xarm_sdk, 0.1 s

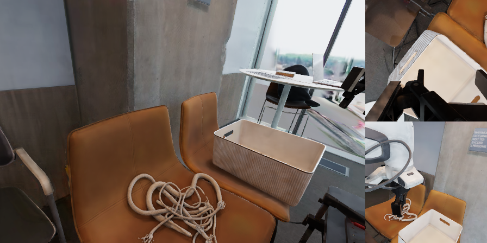R 389 -198 368, 17 10 -98, 79 59 20, 70. Camera 445 465 489, 58 -70 -41, -74 -67 10
arm.set_servo_cartesian([389.5, -198.0, 367.7, 168.5, 1.4, 126.4])
arm.set_gripper_position(678)

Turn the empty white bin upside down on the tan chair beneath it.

arm.set_servo_cartesian([393.3, -245.8, 301.5, 169.2, 0.5, 108.5])
arm.set_gripper_position(650)
